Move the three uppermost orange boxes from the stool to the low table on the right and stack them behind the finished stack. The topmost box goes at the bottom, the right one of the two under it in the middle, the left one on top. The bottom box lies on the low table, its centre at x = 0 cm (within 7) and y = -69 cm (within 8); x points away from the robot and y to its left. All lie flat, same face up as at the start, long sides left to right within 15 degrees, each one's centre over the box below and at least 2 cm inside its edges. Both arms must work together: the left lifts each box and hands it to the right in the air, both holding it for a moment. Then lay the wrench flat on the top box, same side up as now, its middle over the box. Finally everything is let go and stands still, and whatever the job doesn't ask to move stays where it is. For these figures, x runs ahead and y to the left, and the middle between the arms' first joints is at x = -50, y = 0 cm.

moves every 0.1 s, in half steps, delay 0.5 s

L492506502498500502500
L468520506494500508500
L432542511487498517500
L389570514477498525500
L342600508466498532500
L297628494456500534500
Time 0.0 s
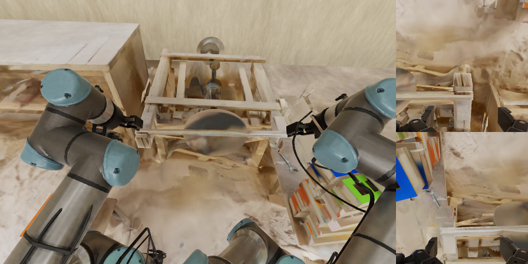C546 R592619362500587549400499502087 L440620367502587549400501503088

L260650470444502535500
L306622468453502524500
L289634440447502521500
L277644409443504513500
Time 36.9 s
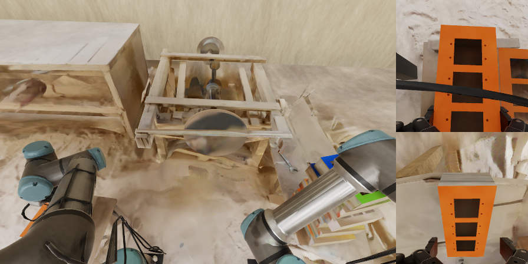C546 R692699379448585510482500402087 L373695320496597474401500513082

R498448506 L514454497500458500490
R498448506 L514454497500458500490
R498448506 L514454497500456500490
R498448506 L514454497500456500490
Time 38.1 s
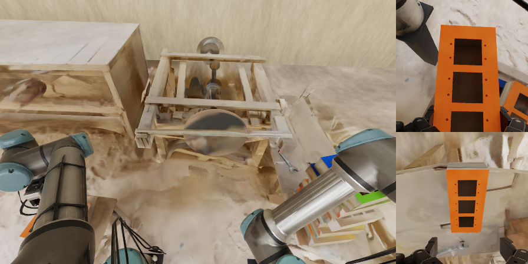C546 R692682380448585509482500402087 L378680319510597476407500462082

R498472504 L506476500500478500490
R498482504 L504486500500486500490
R498488504 L502492500500494500490
R498492504 L500494500
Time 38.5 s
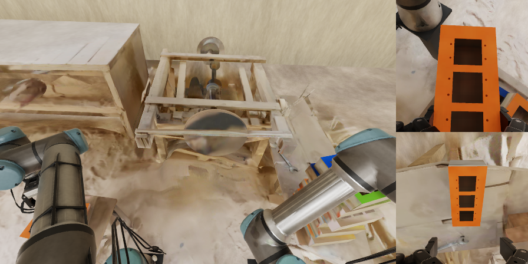C546 R692676380448585509482500402087 L380674318514597478416500446082

R498492504 L500496502
R498494504
R498496502
hold
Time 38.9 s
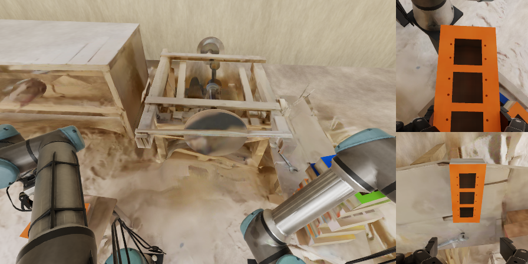C546 R692674380448585509482500402087 L380672318516597479421500439082

hold
hold
hold
hold
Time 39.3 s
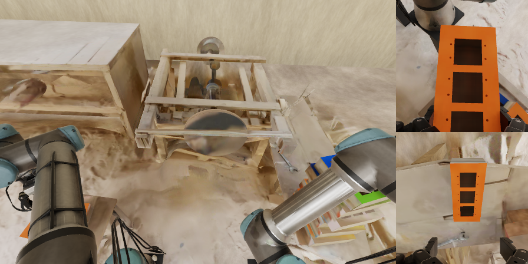C546 R692673381448585510482500402087 L380671318516597479421500438082

R490492504
R461464520498502498500
R412420542498506496500
R349370566496508494500
R282322579496512492500
R311350563498510494500
R259324560498514492500
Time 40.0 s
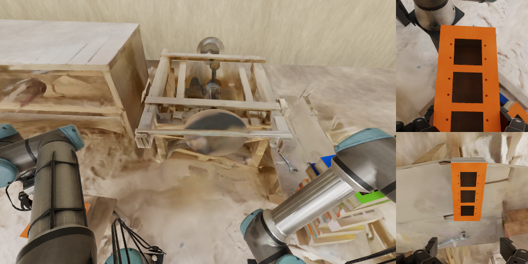C546 R692672381448585510482500402087 L380671318516597479421500439082

R316370539498510494500
R253340532498512494500
R309378520500510496500
R238348503500512496500
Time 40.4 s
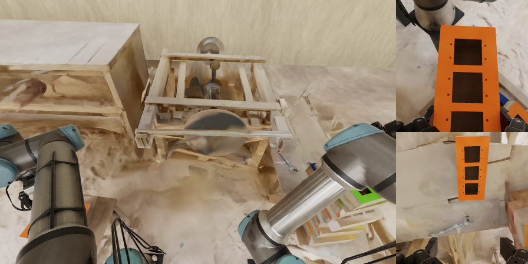C546 R673656389451586510478499402087 L380671318516597479421500439082

R296384496500510498500
R226356474502514498500
R286390473502510498500
R223370442502514500500
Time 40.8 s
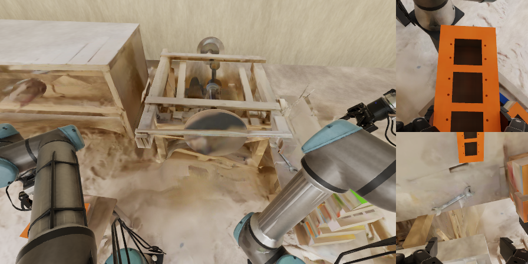C546 R647638394454588512473499404087 L380671318516597479421500439082

R287402448502510500500
R231388411502512502500
R294416426502510502500
R248408386502512504500
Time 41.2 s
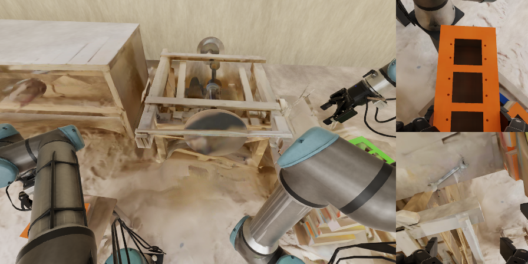C546 R619622394456588515469500405087 L380671318516597479421500439082

R309432407502508504500
R275428371502510506500
R333448396502508506500
R307446365502508508500
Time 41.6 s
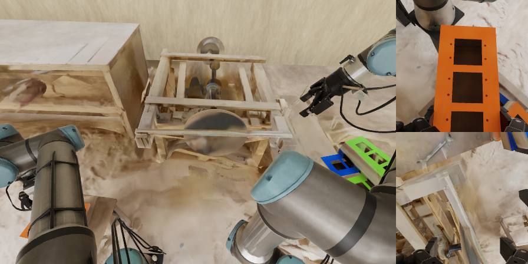C546 R589608386456588518464501407087 L380671318516597479421500439082

R302450344502508510500
R343462370502506508500
R349468363502506508500
R374476374502506508500
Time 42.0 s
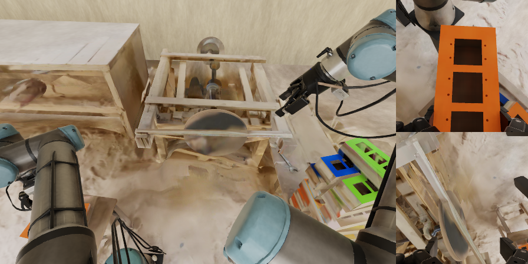C546 R563599373456587520460501408087 L380671318516597479421500439082

R401484395500504508500
R430490425500504506500
R460494454
R479498477
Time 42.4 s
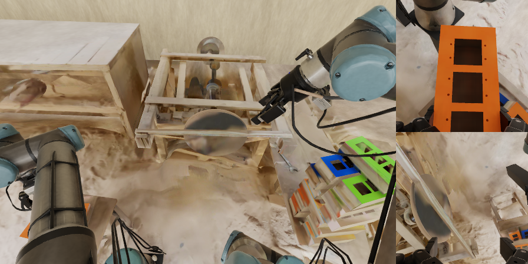C546 R542593357453586523458501409087 L380671318516597479421500439082

R489498489
R496500494
hold
hold
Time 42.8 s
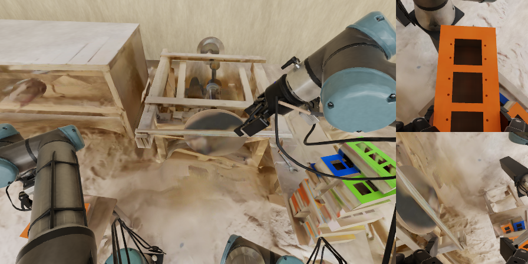C546 R531591345452584524456501410087 L380671318516597479421500439082

hold
hold
L502498504
L507492516500498500490
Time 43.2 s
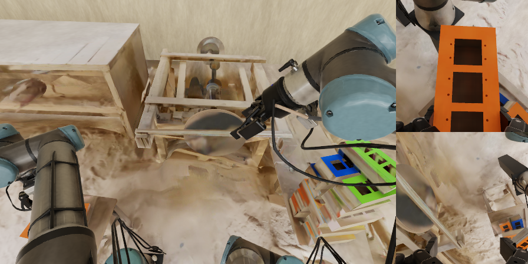C546 R530591344451584525455500410087 L380671318516597479421500439082

L516484535502496502490
L527472561502494504490
L542460586502492506490
L559448609502490508490
L580438628504488508490
L601426643504484508490
L626416652506482508490
L650408657506482508490
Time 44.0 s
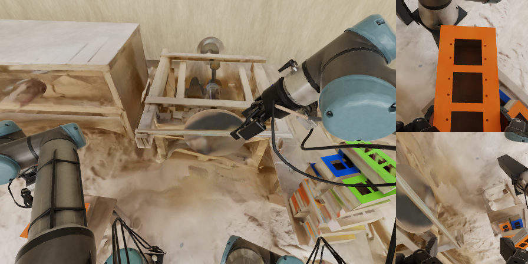C546 R530591344451584524455500410087 L383669323515597480422499437082

L676400655506480506490
L642422617506484504490
L662416610506484504490
L681410601506482502490
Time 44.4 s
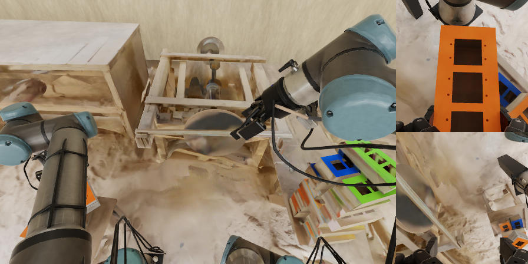C546 R530591344451584524455500410087 L392661338513598483426498433082

L713398596504480502490
L676418571504484500490
L693412560502484498490
L709406546502484496490
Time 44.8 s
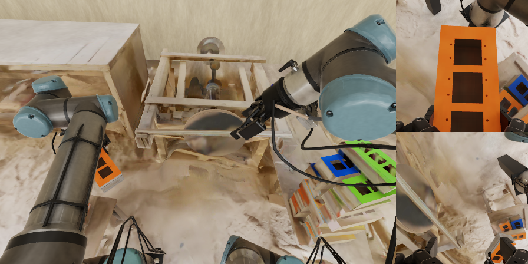C546 R530591344451584524455500410087 L411650356511598486431498427082

L734396532502482496490
L689416521502486496490
L698414504500484496490
L704412486498484494490
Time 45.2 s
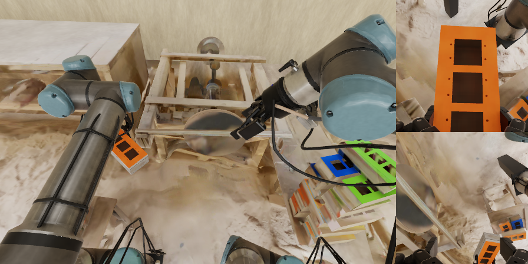C546 R530591344451584524455500410087 L433639366512599489437499422082

L717404469496484492490
L722400453496482492490
L715400439494484492490
L699406428494484492490
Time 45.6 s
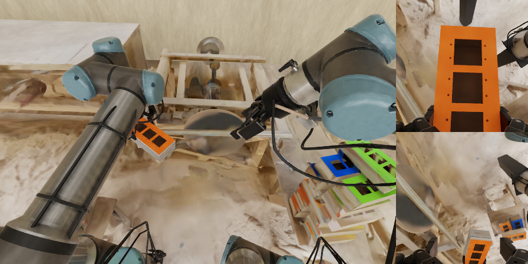C546 R530591344451584524455500410087 L458628370514599491442501418082

L678414423492486494490
L652424422492488494490
L627436428494490494490
L599450439494492496490
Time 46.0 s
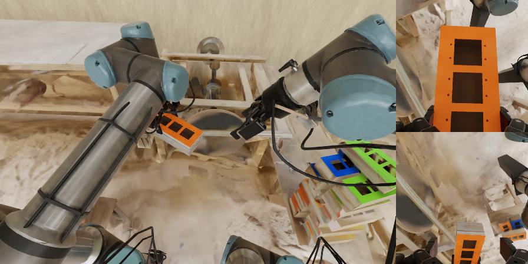C546 R530591344451584524455500410087 L484617367517598491449501414082

L570464454496494496490
L545478470
L525488483
L514494491
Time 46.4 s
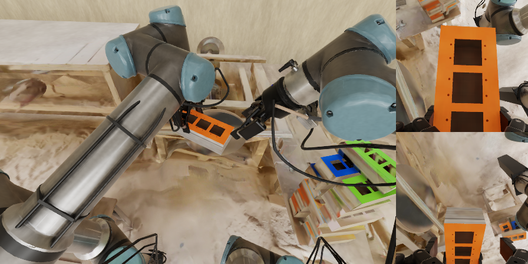C546 R530591344451584524455500410087 L504607358521597489454500411082

L508496496
L504498498
hold
hold
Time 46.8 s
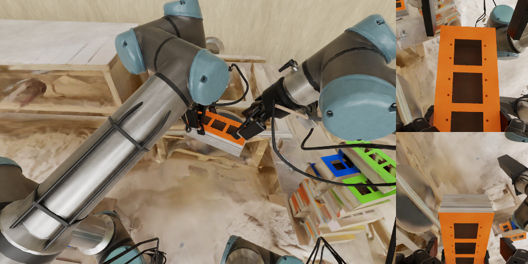C546 R530591344451584524455500410087 L512603353522597488456499410082

hold
hold
R496510504
R492518508500500502500
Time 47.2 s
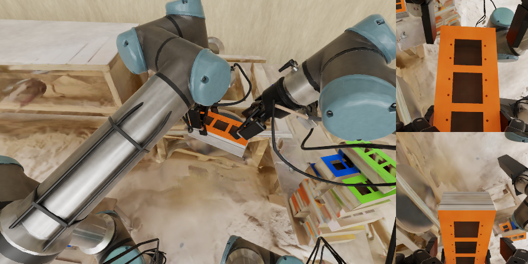C546 R530591344451584524455500410087 L513602352522597488456499410082

R492518508
R490522508
R486524509
R486524509
R486524509
R486522507
R486522507
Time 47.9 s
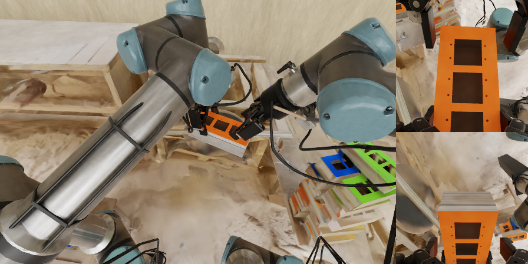C546 R529593345451584524455500411087 L513602352523597488456499410082

R488520507
R490518504
R490516504
R492516504
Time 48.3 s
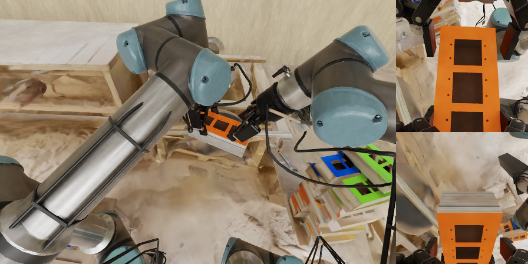C546 R528596346451583524455500411087 L513602352523597488456499410082

R492514504
R492514504
R492512502
R494510502
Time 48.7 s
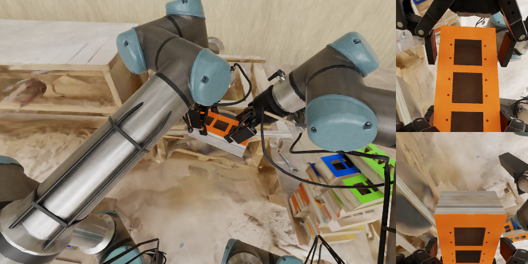C546 R526598346451583524455500411087 L513602352523597488456499410082

R494510502
R496508502
R496508502
R496508502
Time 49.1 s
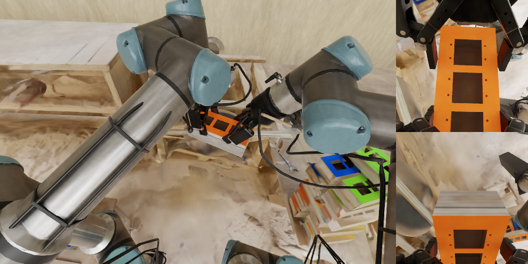C546 R525600347451583524455500411087 L513602352523597488456499410082

R496508502
R496508502
R496508502
R496508502
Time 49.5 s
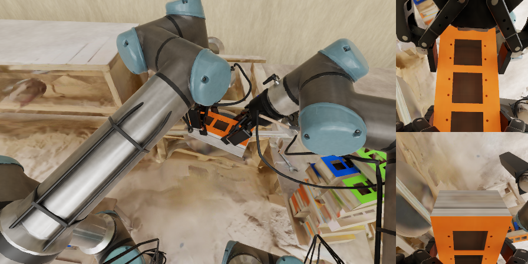C546 R525601347451583524455500411087 L513602352523597488456499410082

R496508502
R496508502
R496508502
R496506502500498500482
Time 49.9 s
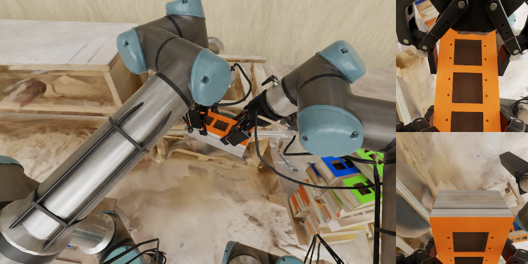C546 R524602347451583524455500411087 L513602352522597488456499410082

R498504502500498500482
R498502500500498500482
hold
R498502500498500502487
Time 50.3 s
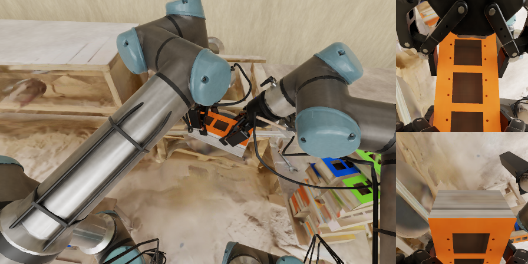C546 R524602347451583524455500411087 L513602352522597488456499410082

R500502500498500502487
R500502500498500502487
hold
hold
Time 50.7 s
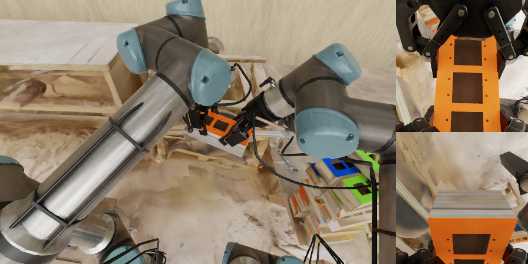C546 R523603348450583524456500410082 L513602352522597488456499410082

hold
hold
hold
hold
hold
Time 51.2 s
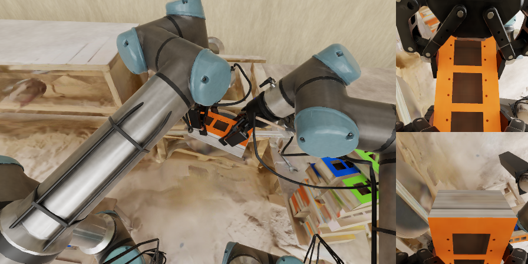C546 R523603347450583524456499410082 L513602352522597488456499410082

hold
L500500500500500500514
L500500500500500500506
L500500500500500500506
L500500500500500500506
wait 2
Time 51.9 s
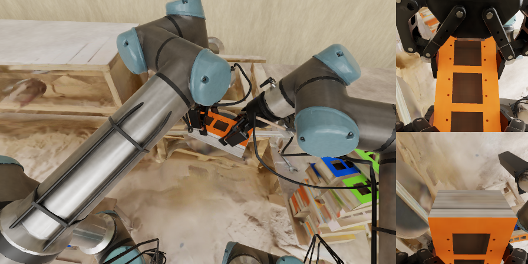C546 R523603348450583523456499410082 L513602352522597488456499410082

hold
hold
hold
hold
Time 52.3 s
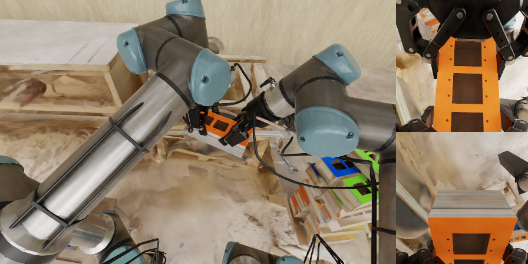C546 R523603348450583523456499410082 L513602352523597488456499410088

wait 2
L494492502
L486486507
L479480511
L473476515
L471474515
L469474516
L469474516
L469472518
L469472518
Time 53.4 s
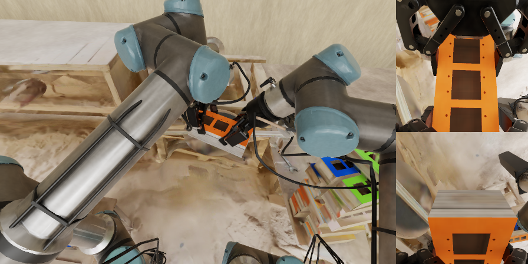C546 R524603348450583524456499410082 L511601353522597488456499410088

L469472518
L469472518
L469472516
L469474516
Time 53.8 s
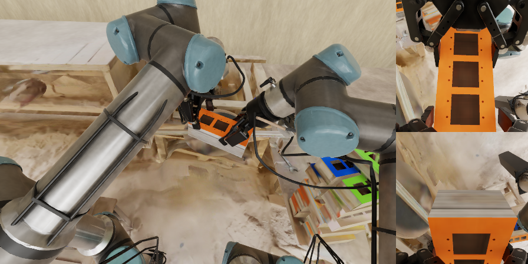C546 R524603348450583524456499410082 L507598355522597488456499410088

L467474516
L475480513
L482486509
L490492506
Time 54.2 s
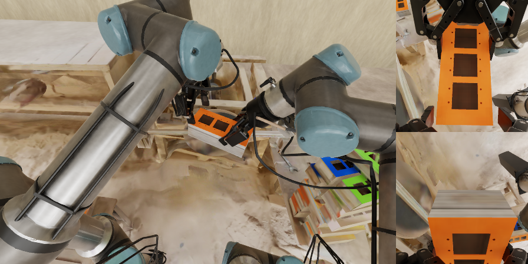C546 R524603348450583524456499410082 L504594357522597488456499410088

L496496502
hold
hold
hold
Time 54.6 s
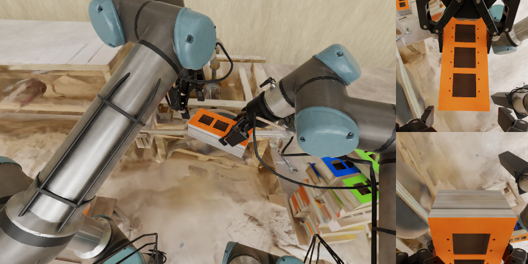C546 R524603348450583524456499410082 L500592358522597488456499410088

hold
R506500510
R528502535500500496490
R562506571500498494490
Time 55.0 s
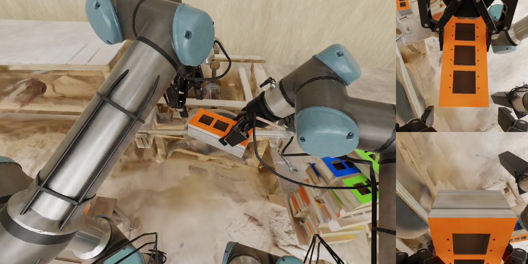C546 R523603348450583524456499410082 L499591359523597488456499410088

R610512617500496490490
R664522658499494486490
R720538689499490484490
R688534653497492488490
R732550661497490488490
R678540613498492492490
R735562627496490492490
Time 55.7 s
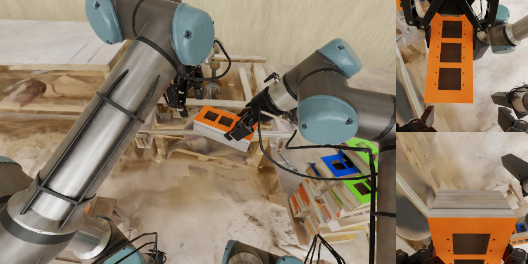C546 R532604357452585523457500410082 L499591359523597488456499410088

R685550593498492494490
R753578604496490494490
R700564576498492496490
R770594579496488498490
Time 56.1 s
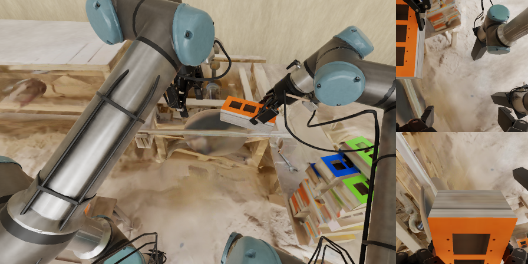C546 R557609377455587520461501408082 L500591359523597488456499410088

R711576554498490498490
R779608548496486500490
R716586531498490500490
R777620516498488502490
